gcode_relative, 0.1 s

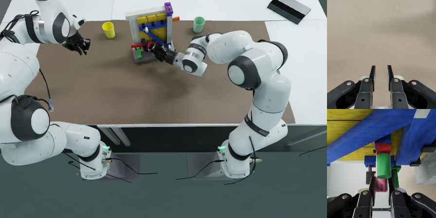R 555 75 137, 47 88 0, 0 0 -100, 20. L 451 424 235, 9 1 -100, 8 -100 0, 22. Camera -226 3 1034, 40 0 -92, -1 -100 0

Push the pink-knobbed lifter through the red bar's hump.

T1 G91 G1 X1.8 Y0.6 Z-0.1 A0.0 B0.0 C0.0 S0.0
T2 G91 G1 X0.0 Y0.0 Z0.0 A0.0 B0.0 C0.0 S22.1
